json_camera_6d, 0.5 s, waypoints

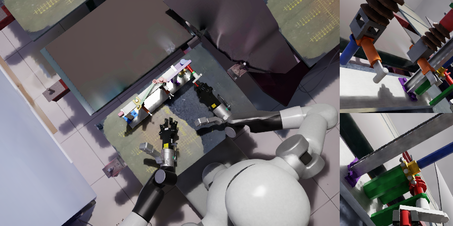R 124 -129 1278, -65 -75 5, 38 -39 -84, 12. L -6 36 1278, 3 -93 38, 77 -22 -60, 18. Camera 1302, 0 -8 -100
{"right": {"position": [0.124, -0.129, 1.278], "rotation": [-0.653, 0.526, -0.544, 0.382, -0.391, -0.837], "gripper": 0.012}, "left": {"position": [-0.006, 0.036, 1.278], "rotation": [-0.634, -0.310, -0.708, 0.772, -0.216, -0.597], "gripper": 0.018}}

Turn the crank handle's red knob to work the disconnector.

{"right": {"position": [0.126, -0.129, 1.279], "rotation": [-0.657, 0.523, -0.543, 0.381, -0.390, -0.838], "gripper": 0.000}, "left": {"position": [-0.006, 0.036, 1.278], "rotation": [-0.634, -0.309, -0.709, 0.773, -0.216, -0.597], "gripper": 0.017}}
